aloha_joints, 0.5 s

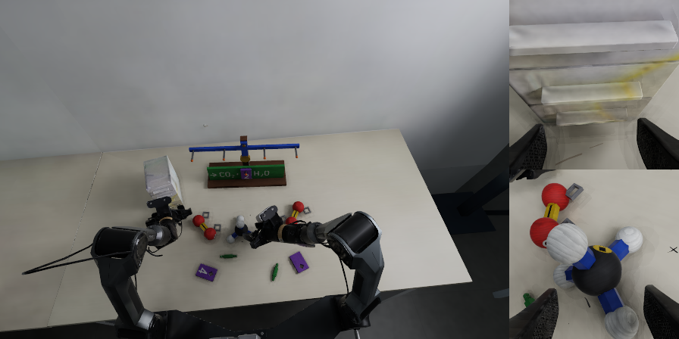R joints 31 108 -32 -43 -38 46, 276 -24 60, 37 72 -59, 64 -66 -40, 65. L joints -12 115 -36 -34 -31 12, 402 285 34, 74 16 -66, 21 -98 0, 68. Camera -87 -25 983, 56 -3 -83, -9 -100 -3
[-0.218, 2.013, -0.631, -0.593, -0.548, 0.212, 0.68, 0.546, 1.887, -0.556, -0.749, -0.669, 0.802, 0.65]

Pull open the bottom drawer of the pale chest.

[-0.206, 2.059, -0.665, -0.566, -0.556, 0.194, 0.68, 0.546, 1.887, -0.556, -0.749, -0.669, 0.802, 0.64]
